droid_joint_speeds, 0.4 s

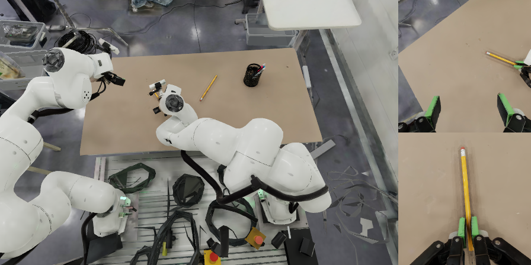R joints 102 35 -48 -119 31 169 9, 447 127 27, 47 23 -85, 46 -89 2, 6. L joints -19 -36 7 -149 0 145 23, 469 304 261, 48 -17 -86, -54 -83 -13, 80. Camera -164 -13 1057, 40 -3 -92, -7 -100 0

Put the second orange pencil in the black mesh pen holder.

[0.03, -0.43, -0.32, 0.34, -0.51, -1.11, -0.40, 0.99, 0.00, 0.00, 0.00, 0.00, 0.00, 0.00, 0.00, 0.00]
